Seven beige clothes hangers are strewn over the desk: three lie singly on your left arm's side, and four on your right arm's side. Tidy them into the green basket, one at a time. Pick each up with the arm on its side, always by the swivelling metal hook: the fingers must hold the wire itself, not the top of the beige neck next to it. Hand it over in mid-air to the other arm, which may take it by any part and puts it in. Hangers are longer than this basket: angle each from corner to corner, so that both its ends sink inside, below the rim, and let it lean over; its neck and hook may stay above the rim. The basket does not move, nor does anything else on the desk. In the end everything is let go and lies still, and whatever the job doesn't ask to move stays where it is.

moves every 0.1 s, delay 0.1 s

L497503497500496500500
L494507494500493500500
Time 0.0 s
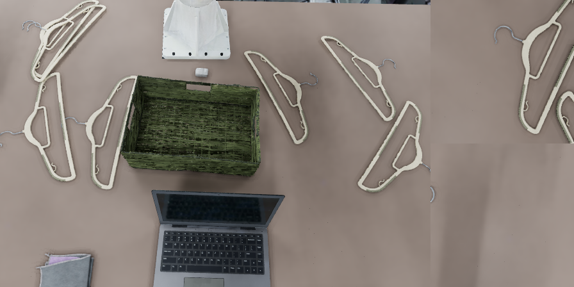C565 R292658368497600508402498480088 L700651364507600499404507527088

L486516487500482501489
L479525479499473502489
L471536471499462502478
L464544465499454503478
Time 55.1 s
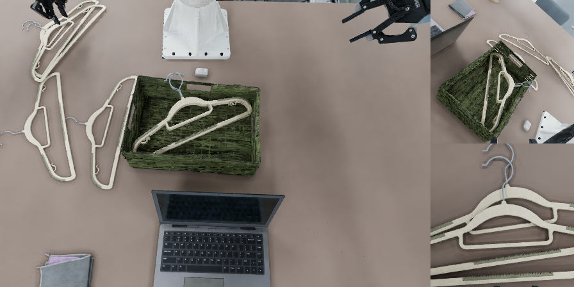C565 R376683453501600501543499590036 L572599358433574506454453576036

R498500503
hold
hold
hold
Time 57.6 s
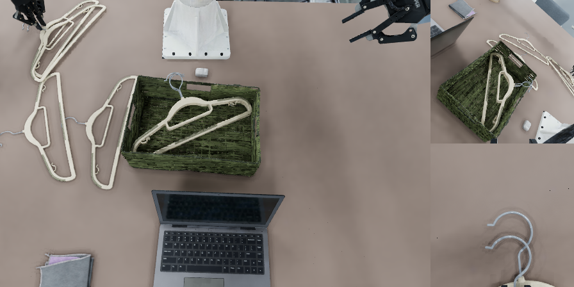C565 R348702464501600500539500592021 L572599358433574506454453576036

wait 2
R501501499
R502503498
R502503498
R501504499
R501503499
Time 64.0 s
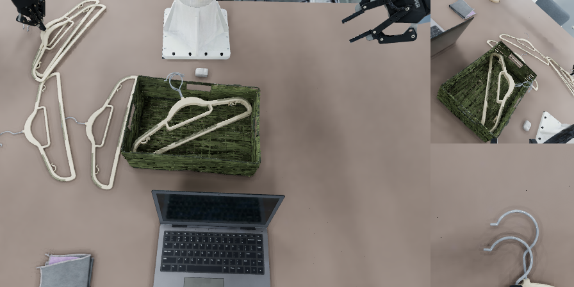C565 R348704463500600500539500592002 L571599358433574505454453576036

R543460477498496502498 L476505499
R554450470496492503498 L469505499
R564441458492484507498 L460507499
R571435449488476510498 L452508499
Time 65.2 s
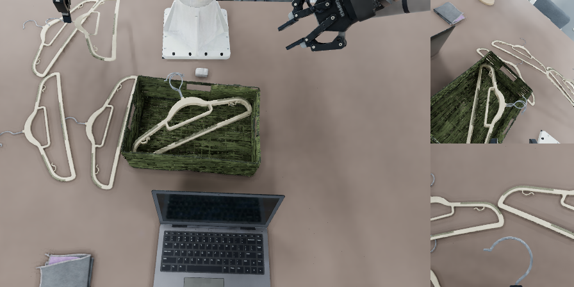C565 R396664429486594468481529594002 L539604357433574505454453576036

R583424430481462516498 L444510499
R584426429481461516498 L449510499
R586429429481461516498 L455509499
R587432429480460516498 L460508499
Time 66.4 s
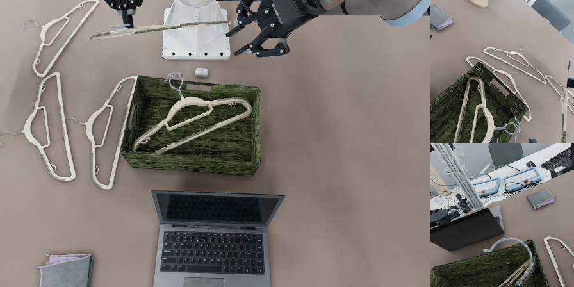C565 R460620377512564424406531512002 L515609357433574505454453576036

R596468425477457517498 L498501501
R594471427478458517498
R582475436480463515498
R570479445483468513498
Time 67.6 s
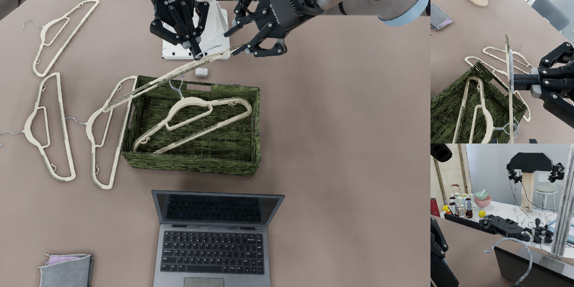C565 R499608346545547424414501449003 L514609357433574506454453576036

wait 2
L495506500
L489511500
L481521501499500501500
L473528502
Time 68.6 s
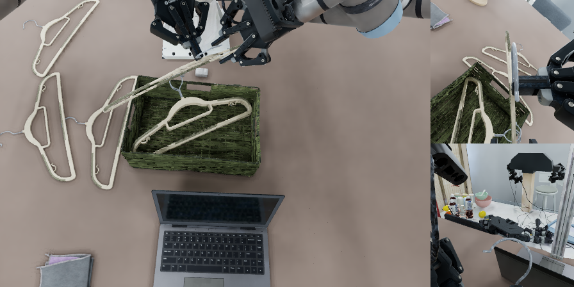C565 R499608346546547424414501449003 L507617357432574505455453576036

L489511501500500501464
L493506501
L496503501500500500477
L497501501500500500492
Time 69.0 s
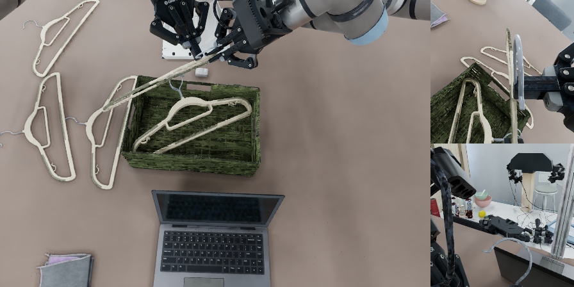C565 R499608346545547424414501449003 L504620358432573505455453576007

L498501501500500500495
L499501501500500500495
L499500501500500500495
hold
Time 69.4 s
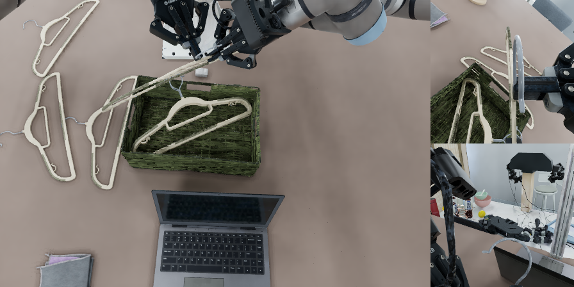C565 R499608346545547424414501449003 L504620358432573505455453576005

hold
R500500500500500500534
R500500500500500500534
R499499502500500500534
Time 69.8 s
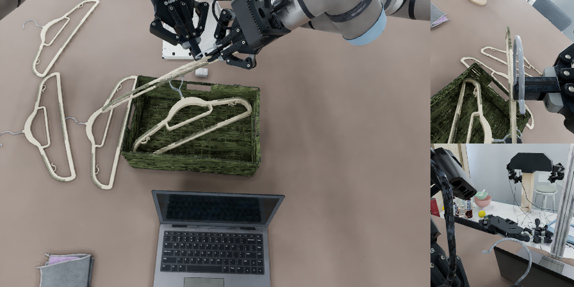C565 R499608346545547424414501449003 L504620358432573505455453576005

R499498503500500500534
R490492514501500500526
R482487524501501500510
R469489530503504499500
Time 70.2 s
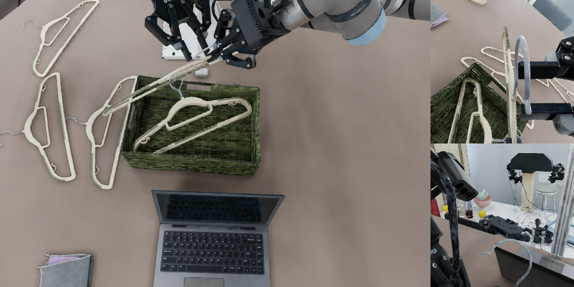C565 R498607347545547424414501449037 L504621358432573505455453576005

R459493532506507498500
R444510524511515496500 L500500500499501499495
R433525516515521495500
R418542509520528493500 L501504500496502496495
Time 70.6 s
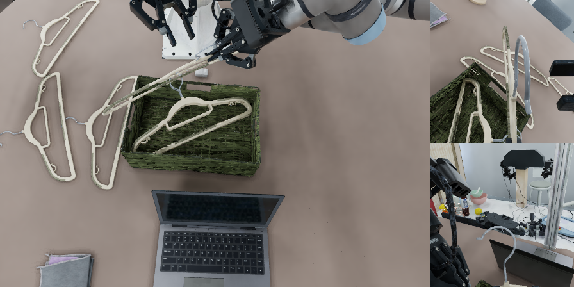C565 R489606355542550424411505454036 L504620358432573505455453576005

R407555504524533492500 L501506500493502493495
R399563501526537491500 L502515500487503487495
R394568500528539491500 L503522501482505482495
R391569498529541491500 L504533501478506479495
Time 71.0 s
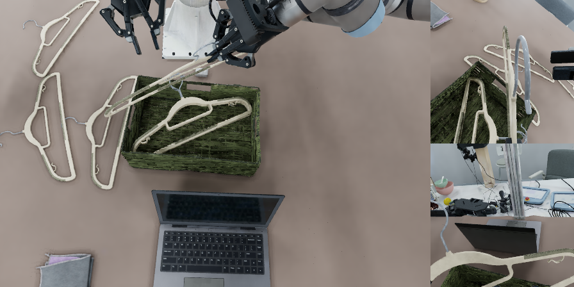C565 R469618357527562426404518480036 L504622358436577502454460579005

R389570499529541491500 L504541502476507477495
R388570499530542490500 L505544502478506478496
R388570500530542490500 L504544501481505481495
R388570500530542490500 L504537501486504485495
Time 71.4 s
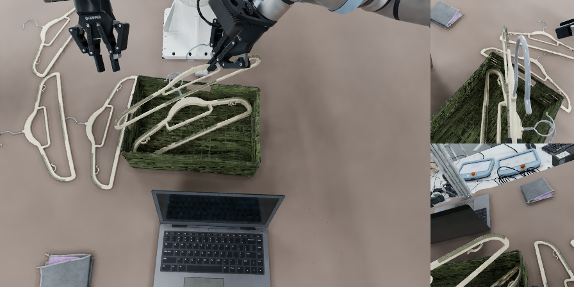C565 R443635357509577437405526518036 L504631358450586489453484587005

R389571500530542490500 L503530501490503489496
R389571500530542490500 L502521500493502493495
R389571500530542490500 L501515500496501496495
R391570501529541490500 L501509500498500497495
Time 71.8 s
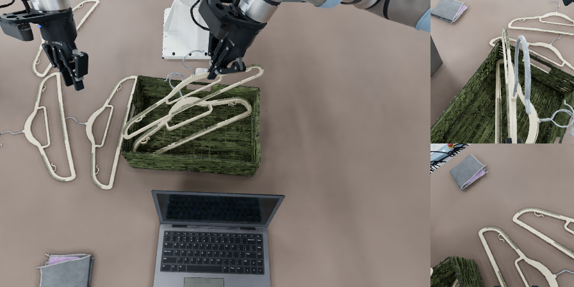C565 R416652357499590457420525555036 L505638358459589481455498589005

R392569501529541491500 L501506500
R401563501527538491500 L501504500
R409557501525535492500 L501503499
R425546501520528493500
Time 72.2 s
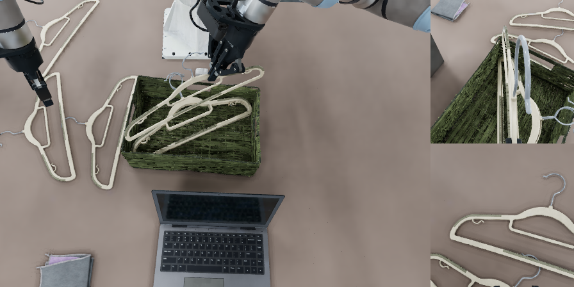C565 R391669358496598481445514583036 L505640359460590480455500589005

R439537500516523494500
R456527500512516496500
R469519500508512497500
R480512500505507499500
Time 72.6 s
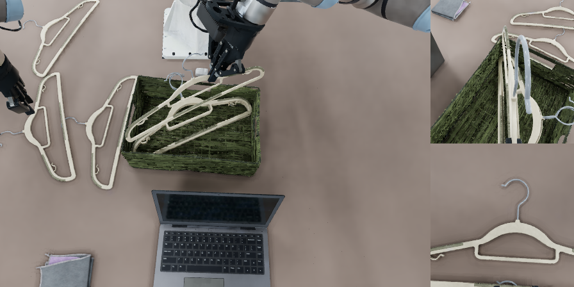C565 R376678359499600496464503593036 L505640358461590480455500589005

R488507500503504499500
R493504499
R495502499
R497501499
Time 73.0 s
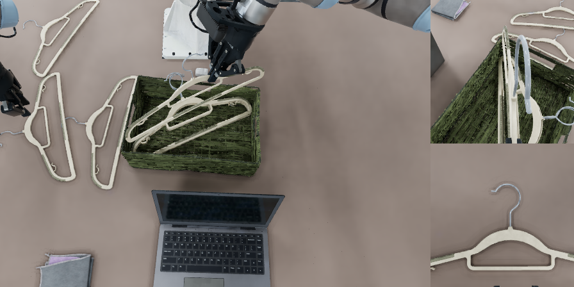C565 R373681359500600500468500595036 L505640358461590480455500589005

R497501499
R498500499
hold
hold
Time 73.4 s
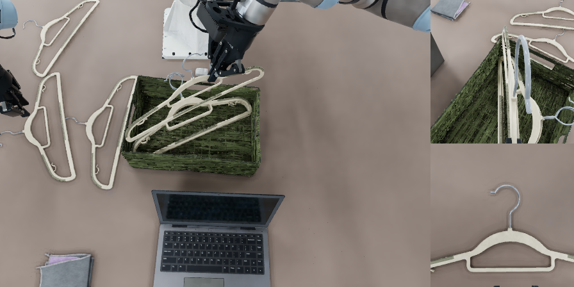C565 R372681359500600500468500595036 L505640358461590480455500589005

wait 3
R497504499 L499507501
R494507498 L499515501
R484517494500500500488 L496526500
R476525491500500500488 L493537500501501499496
R468534488500500500484 L490542498
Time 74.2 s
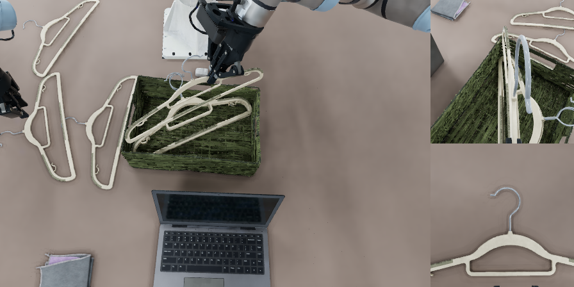C565 R371683358500600500468500595036 L505642358460590480455500589005

R463541486500499500484 L488544497
R463544486500499500490 L492542498499500501496
R465544486 L495539500498500502496
R471542488 L497537504493500501496
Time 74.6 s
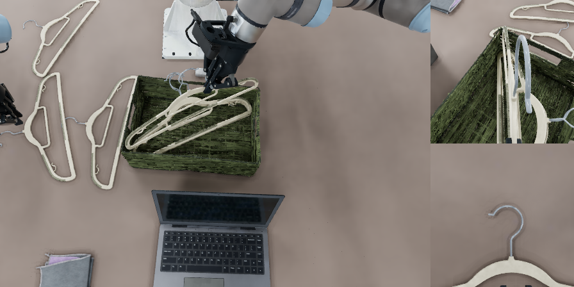C565 R362692355500600500468500595021 L502652357460590480455500589005

R476539490 L499538508489500499496
R483530492 L498541513482501495496
R489523495 L497544517476501492496
R494515497 L497546520472501490496
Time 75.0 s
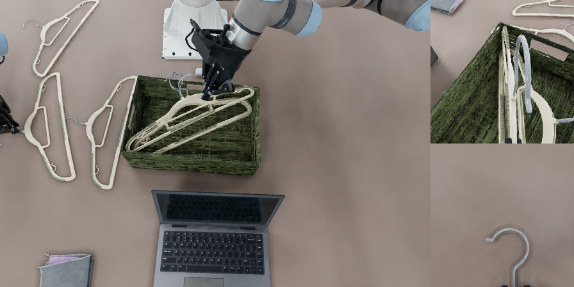C565 R356701353500600500467500595020 L502660358461588473455508589005

R498509498 L496547522470501489496
R500505499 L497540520473501490496
R501503500 L498535518477501491496
L499525514484501494496
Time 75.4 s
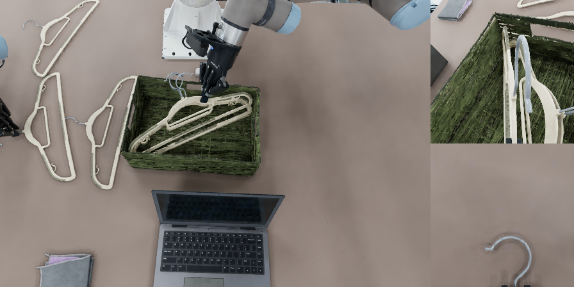C565 R354703352500600500467500595020 L501671362467582453458532585005

L499517510489501496496
L500511507494501497496
L500507505497500498496
L500505503
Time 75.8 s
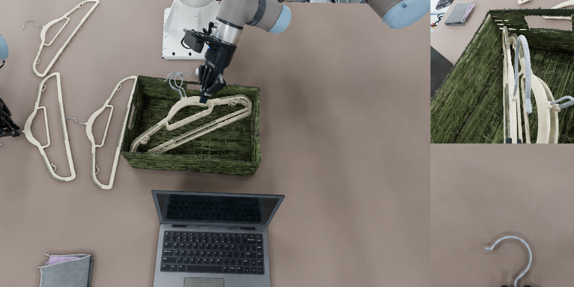C565 R354704352500600500467500595020 L500675365470577444460543581005

L500504503
L500503502
L500502502
hold
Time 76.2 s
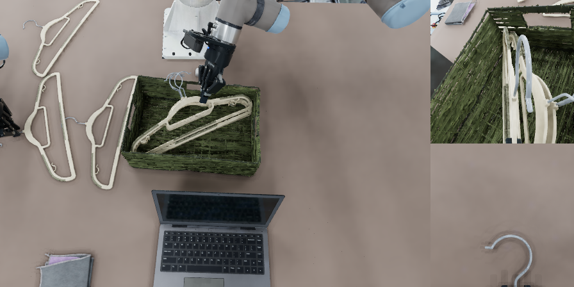C565 R355704352500600500467500594020 L501676365470577443460544580005

hold
hold
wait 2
R499501500 L500500499500501501514
R499503500 L500499499500501501514
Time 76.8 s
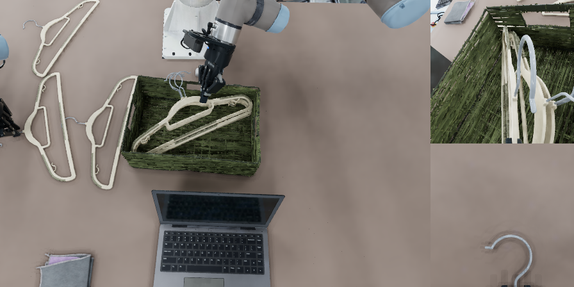C565 R355704352500600500467500594020 L501676366471577443460544580005

R499504500 L500499499499500501514
R499505500 L502498499499500500514
R500504500 L505492504499500500505
R500504500 L507485509
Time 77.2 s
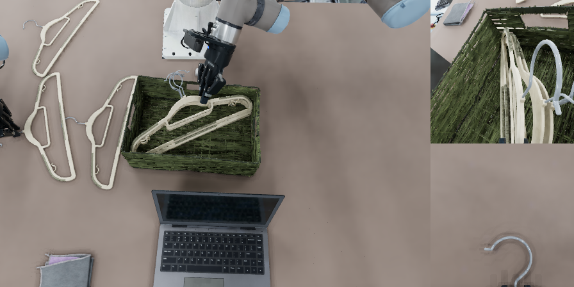C565 R354705352500600500467500595020 L500676366470577444460543581019

R500503500 L508474515
R500503500 L508467519
L508453518
L507442517
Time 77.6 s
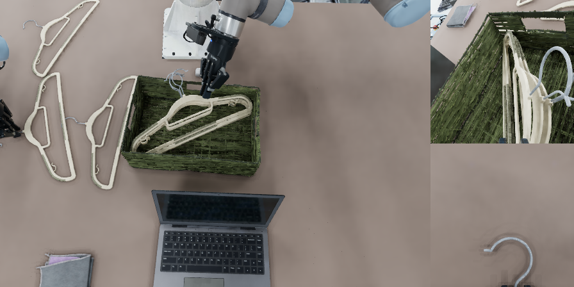C565 R354705352500600500467500595020 L502671368470576443460544580019

R501501500500500500480 L506443513
R501501500500500500480 L505448511
R501500500500500500480 L504462508
L502474505
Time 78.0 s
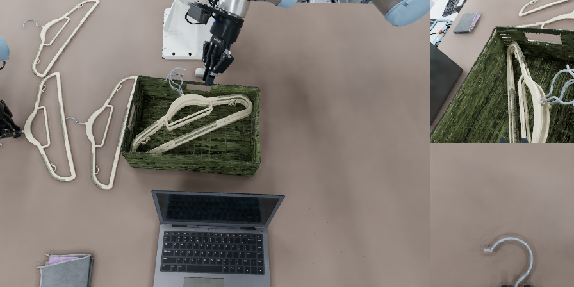C565 R354705352500600500467500595016 L504658372470576443460544580019

R500500500500500500488 L501485504
L500491502
L499495502
L499497501
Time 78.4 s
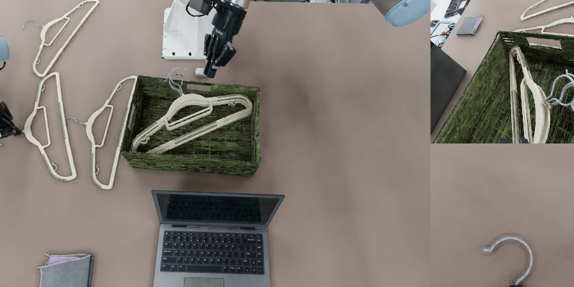C565 R354706352500600500467500595002 L505654372470577443460544580019

L499498501
L499499501
hold
hold
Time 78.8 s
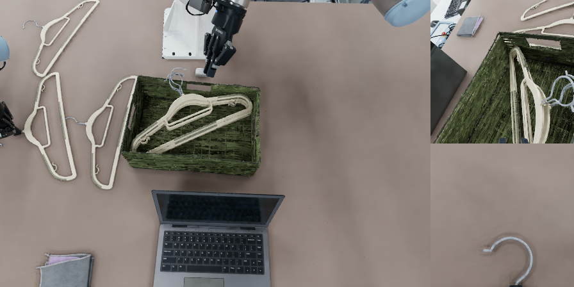C565 R354706352500600500467500595002 L504653373470576443460544580019

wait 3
R500493500 L501497499502500501500
R500485500 L501495498503499501500
R503468500499498501498 L503490496506499503500
R506452500497496501498 L504484493508499505500
R518439499492490503498 L506476490512499507500
R530430499488484504498 L508470488516498510500
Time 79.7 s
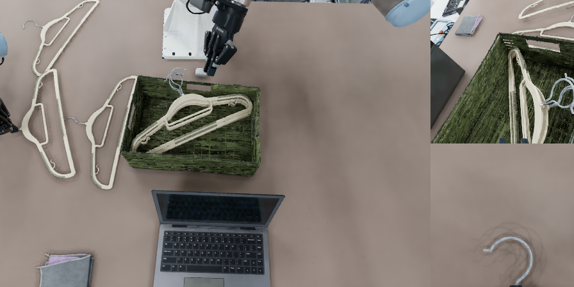C565 R355699352500600499466501594002 L505651372468578446459540582019

R546419498482476506498 L510461485520498512506
R559411498478470507498 L512453483524498515506
R571407498475465508498 L513447481527497517515
R579404498473463509498 L514443480529497518515
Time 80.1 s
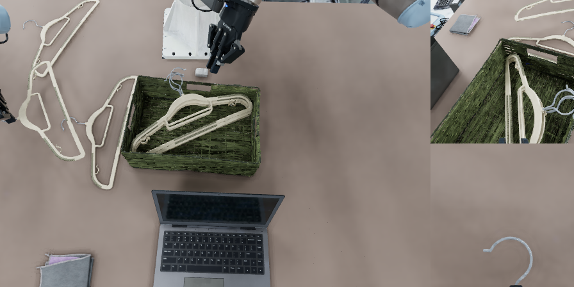C565 R365681351497599486450511586002 L507643369462583459454522586021

R586406499472462509498 L514440480530497519513
R590408499471462509498 L515439479530497519512
R596413499472463509498 L515442480529498518505
R600416499472463509498 L515444481527498517500
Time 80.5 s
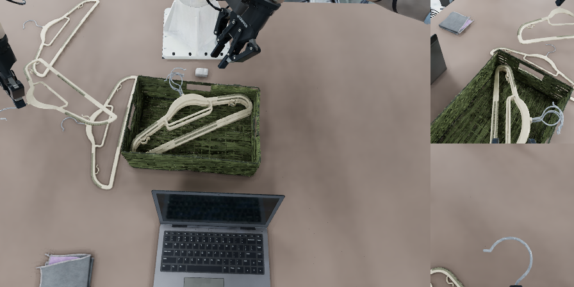C565 R385659350497593462425523562002 L509629364450584479451493587035

R605422499473464509498 L513450483525498515500
R609426499474465509498 L512455484522498513500
R612432500474466508498 L511462486519498511500
R615437500475467508498 L509468488516499509500
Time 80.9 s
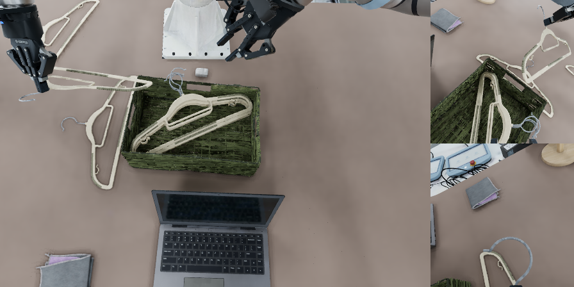C565 R410641349505582443408526530002 L512617360439579495452468582036

R618443500476468507498 L508475490512499507500
R620447501477469507498 L506481492509499506500
R622452501478470507498 L505487494506499504500
R623457501478472507498 L504491496504500503500
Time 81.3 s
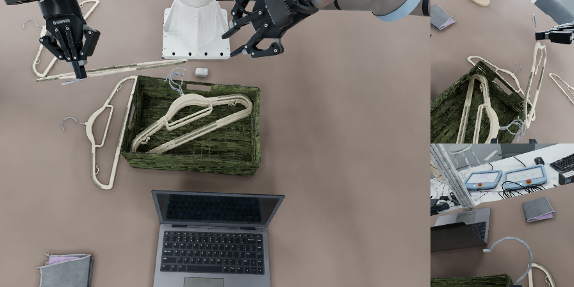C565 R438626348517570430403523499002 L514611358434575504454456577036

R623461501479472507498 L503494497
R624462501479473507498 L502497498
R617465501480474506498 L501498498
R611467500482476506498 L501499498
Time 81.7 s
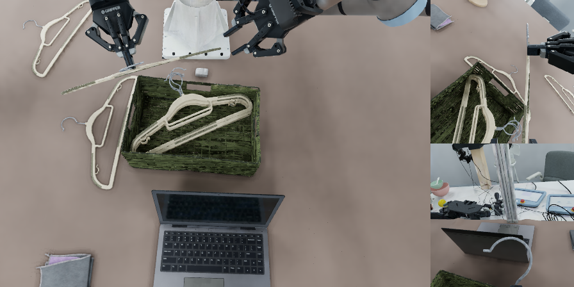C565 R467617347531558425405514472002 L514609357433574506455453576036

R593472500485480505498 L501499498
R578477500487483504498
R557483501491488503498
R540488501493491502498
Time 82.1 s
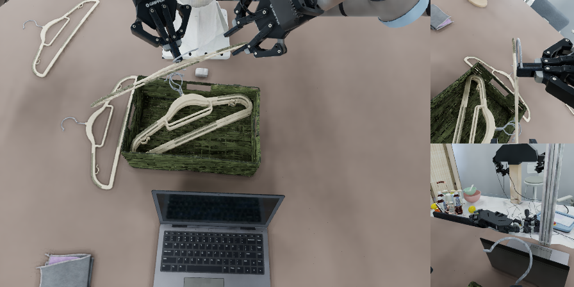C565 R491610346542550424411505455002 L514609357433574506455453576036

R525493501496495501498
R514496501497497501498
R508498501
R504499501
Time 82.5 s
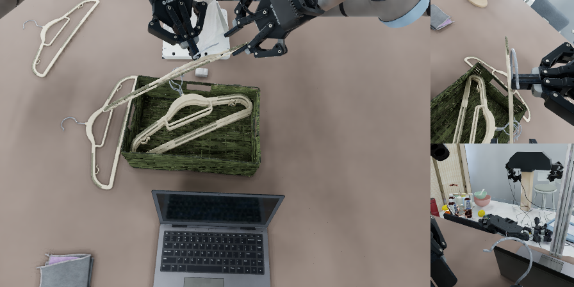C565 R498608346545547424414502449002 L514609357433574506455453576036

R502499500
hold
hold
hold
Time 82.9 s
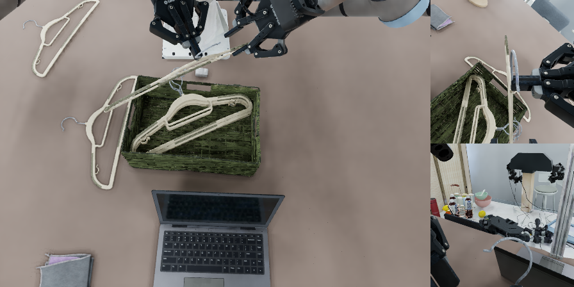C565 R499608346545547424414501449002 L514609357433574506455453576036

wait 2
L494506501
L489512502
L481522502
L474529502500501500500
L471532502
L471532502
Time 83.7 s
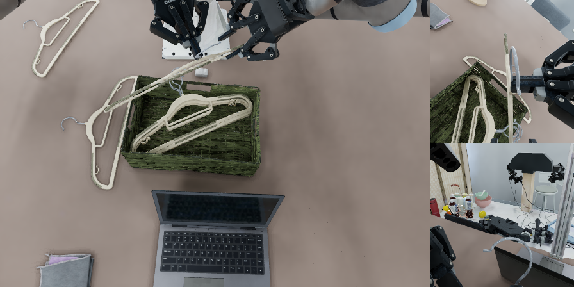C565 R499608346545547424414501449002 L511613357433574506455453576036

L477525501499501500464
L484518501499501500464
L490511500500501500464
L494507500
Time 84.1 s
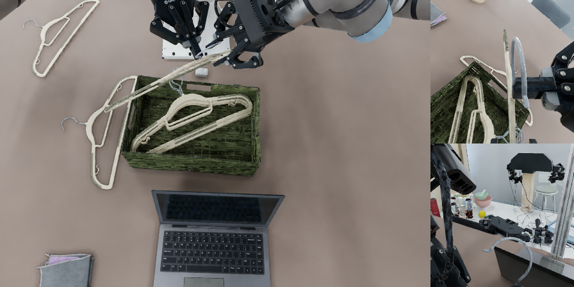C565 R499608346545547424414501449002 L505619358433574506456453576030

L497504500500500500477
L498502500500500500491
L499502500500500500495
L499501500500500500495
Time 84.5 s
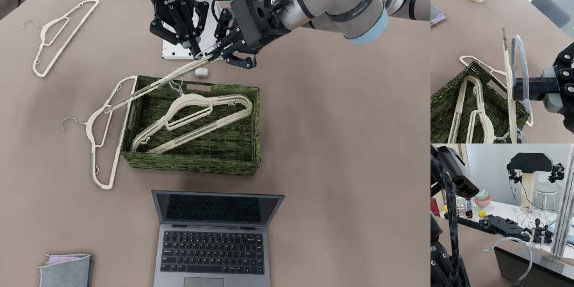C565 R499608346545547424414501449002 L504620358433574506456453577005

L500501500500500500495
hold
R501499500500500499534
R501499500501500499534
R500498502500500499534
R498498503500500500534
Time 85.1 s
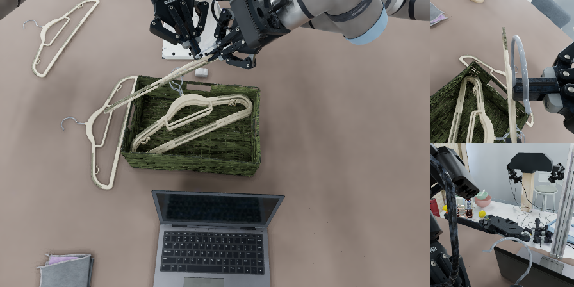C565 R499608346546547424414501449006 L504620358433574506456453577005

R490492514500501500526
R482486525501501500510
R473490531504505499500
R466495533506510497500
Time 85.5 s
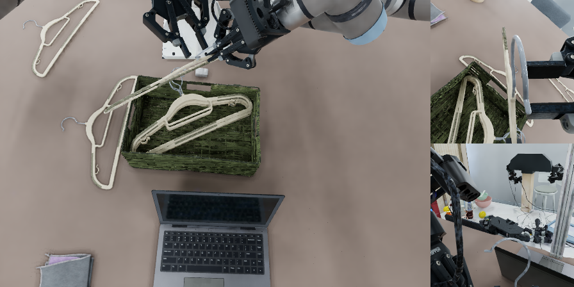C565 R497606349545547424414502449036 L504620358433574506456453577005

R458512526511519494500 L500501500499500499495
R453528518515527491500
R447544510520535488500 L501504500495501496495
R442556506524541486500 L501505502492502493495
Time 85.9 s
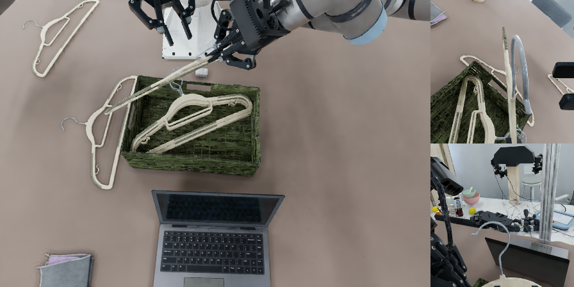C565 R488608356537551423408510462036 L504621358433574506455454577005

R438563503526545485500 L502514503486504487495
R436567502527548484500 L503521504481505483495
R435569502528549484500 L503532504478506480495
R433569500528550484500 L504540504477506478495
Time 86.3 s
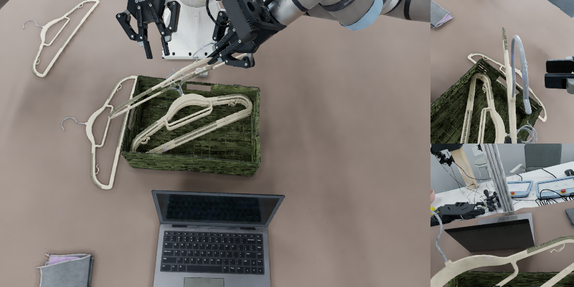C565 R474622357518564425404527500036 L504624358440580499454466582005

R433569501528550484500 L504542504479506480495
R433570501528550485500 L504542504481505482495
R434570502528550485500 L503535503486504487495
R434570502528550485500 L502528502489503490495
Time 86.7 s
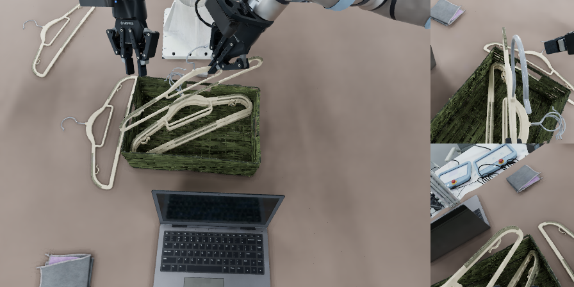C565 R459639358500579439417534545036 L505634359454588486454490588005

R435570502528550484500 L501519501493502494495
R435570502529550484500 L500512501496501496495
R436569502529550484500 L500507501
R437569502529550484500 L500503501
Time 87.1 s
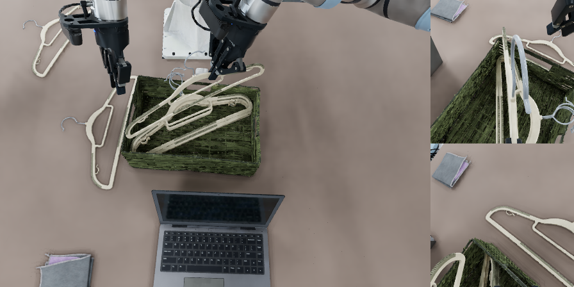C565 R444656358491592462449529581036 L506639359459589481456499590005

R441564502527546485500
R445559502525543486500
R455548501520535489500
R463538501516528491500
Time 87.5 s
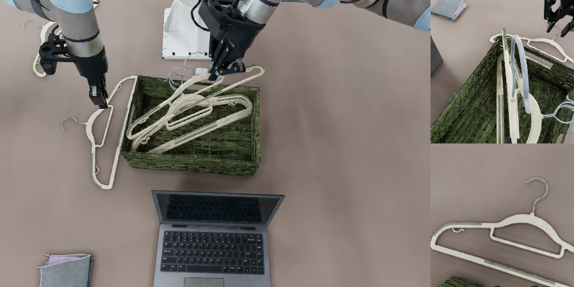C565 R430671359494599487487513598036 L506640359460589480456500590005

R473527500511520494500
R481519500508514496500
R488512500505509498500
R492507500503505499500
